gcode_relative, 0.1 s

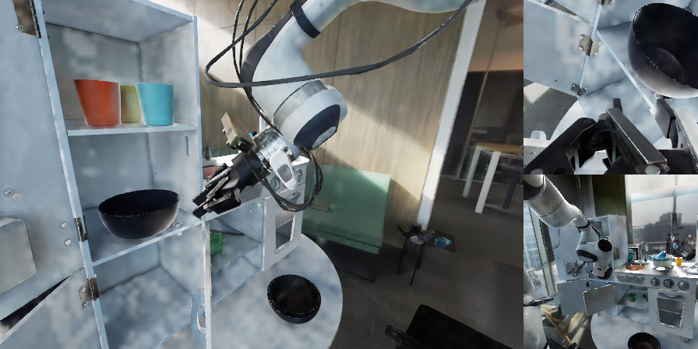R 543 210 447, 48 61 -63, 87 -44 23, 37. Camera 131 413 643, 71 -65 -27, -67 -75 4

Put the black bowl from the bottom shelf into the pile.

G91 G1 X2.9 Y6.6 Z4.7 A1.9 B-0.1 C-0.2 S37.3
